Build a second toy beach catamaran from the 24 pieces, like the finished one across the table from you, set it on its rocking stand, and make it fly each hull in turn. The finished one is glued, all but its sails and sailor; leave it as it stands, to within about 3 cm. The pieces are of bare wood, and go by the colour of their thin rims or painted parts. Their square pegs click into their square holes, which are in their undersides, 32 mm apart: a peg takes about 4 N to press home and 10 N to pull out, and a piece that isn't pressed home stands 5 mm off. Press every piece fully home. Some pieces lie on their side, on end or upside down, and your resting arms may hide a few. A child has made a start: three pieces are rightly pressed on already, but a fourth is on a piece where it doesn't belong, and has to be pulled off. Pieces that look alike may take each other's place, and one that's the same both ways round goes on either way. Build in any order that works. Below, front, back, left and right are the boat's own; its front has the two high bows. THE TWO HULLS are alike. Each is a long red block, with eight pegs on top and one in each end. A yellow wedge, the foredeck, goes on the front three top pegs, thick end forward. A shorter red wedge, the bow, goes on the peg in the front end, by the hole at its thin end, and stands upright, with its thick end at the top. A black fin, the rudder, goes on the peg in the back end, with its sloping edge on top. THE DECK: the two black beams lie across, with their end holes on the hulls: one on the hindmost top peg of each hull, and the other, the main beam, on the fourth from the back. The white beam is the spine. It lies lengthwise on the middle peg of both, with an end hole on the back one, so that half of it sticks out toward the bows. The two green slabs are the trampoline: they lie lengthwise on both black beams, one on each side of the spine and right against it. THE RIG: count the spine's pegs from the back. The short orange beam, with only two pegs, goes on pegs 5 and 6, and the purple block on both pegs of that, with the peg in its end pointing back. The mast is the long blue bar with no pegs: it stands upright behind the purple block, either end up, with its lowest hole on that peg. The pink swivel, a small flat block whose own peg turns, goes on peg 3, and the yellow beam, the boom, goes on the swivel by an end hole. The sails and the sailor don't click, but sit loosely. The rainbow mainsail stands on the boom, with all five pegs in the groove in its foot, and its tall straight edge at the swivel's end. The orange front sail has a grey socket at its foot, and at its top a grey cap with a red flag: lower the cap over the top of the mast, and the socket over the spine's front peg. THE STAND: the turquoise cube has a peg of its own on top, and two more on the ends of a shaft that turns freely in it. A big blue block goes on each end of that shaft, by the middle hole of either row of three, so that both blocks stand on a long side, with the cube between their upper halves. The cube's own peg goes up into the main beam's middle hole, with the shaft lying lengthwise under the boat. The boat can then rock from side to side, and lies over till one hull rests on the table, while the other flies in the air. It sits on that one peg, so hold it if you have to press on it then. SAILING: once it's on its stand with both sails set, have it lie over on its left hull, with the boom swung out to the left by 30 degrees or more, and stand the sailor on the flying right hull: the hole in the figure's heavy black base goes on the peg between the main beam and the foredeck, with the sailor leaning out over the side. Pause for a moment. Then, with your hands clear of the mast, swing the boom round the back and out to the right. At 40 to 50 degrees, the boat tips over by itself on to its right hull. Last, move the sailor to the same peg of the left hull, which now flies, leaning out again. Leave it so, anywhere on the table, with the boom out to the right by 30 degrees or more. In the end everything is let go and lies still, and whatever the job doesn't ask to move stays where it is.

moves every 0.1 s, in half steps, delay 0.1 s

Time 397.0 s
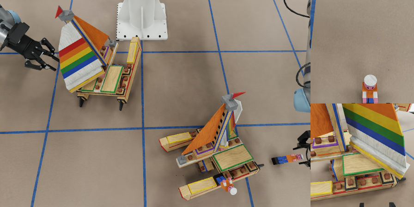C566 R406675369575561475465504406040 L637678282500600500513500401048

L504514500
L506526500
L510548500502502500500
L512566503
L508578502
L506584502
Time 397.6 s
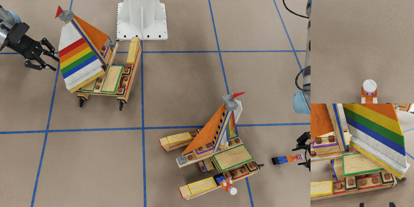C566 R406675369575561475465504406040 L639685281500600500513500401048

L502572502
L500560504
L498542504
L498528504
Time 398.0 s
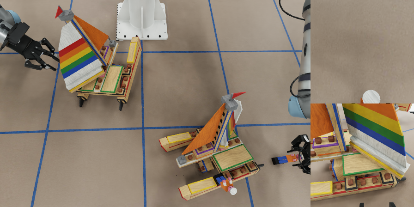C566 R406675369575561475465505406040 L640691281500600500513500401048

L498518502
L498510502
L498508502
L498506502
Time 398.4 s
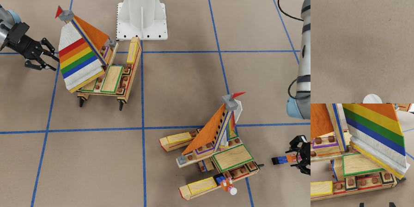C566 R406675369575561475465504406040 L640693281500600500513500401048

L498504502
L498502502
hold
hold
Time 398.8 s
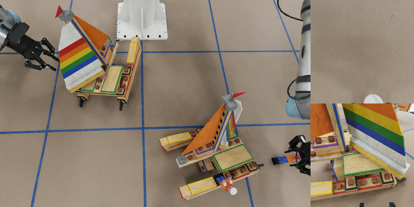C566 R406675369575561475465504406040 L639693282500600500512500401048

hold
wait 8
L500500500500500500460
L500500500500500500460
L500500500500500500460
